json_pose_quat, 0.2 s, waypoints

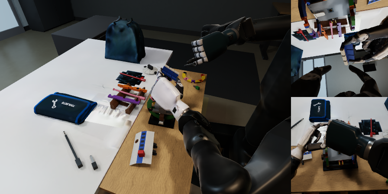R 369 41 273, 82 4 -57, 4 99 14, 31, tips 9 88 177, 9 141 189, -6 89 119, -24 94 123, -44 99 121. L 425 69 231, 17 -98 -4, 86 13 49, 62, tips -14 88 177, -13 170 180, 3 103 116, 23 104 115, 41 111 118. Camera 312 608 570, 28 -72 -63, -93 -36 0
{"right": {"position": [0.369, 0.041, 0.273], "rotation": [0.461, 0.052, 0.884, 0.052], "gripper": 0.031, "thumb": [0.009, 0.088, 0.177], "index": [0.009, 0.141, 0.189], "middle": [-0.006, 0.089, 0.119], "ring": [-0.024, 0.094, 0.123], "little": [-0.044, 0.099, 0.121]}, "left": {"position": [0.425, 0.069, 0.231], "rotation": [0.627, 0.588, 0.415, -0.298], "gripper": 0.062, "thumb": [-0.014, 0.088, 0.177], "index": [-0.013, 0.170, 0.180], "middle": [0.003, 0.103, 0.116], "ring": [0.023, 0.104, 0.115], "little": [0.041, 0.111, 0.118]}}

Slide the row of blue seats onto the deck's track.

{"right": {"position": [0.370, 0.050, 0.276], "rotation": [0.472, 0.036, 0.880, 0.041], "gripper": 0.029}, "left": {"position": [0.425, 0.070, 0.231], "rotation": [0.625, 0.589, 0.416, -0.298], "gripper": 0.017}}
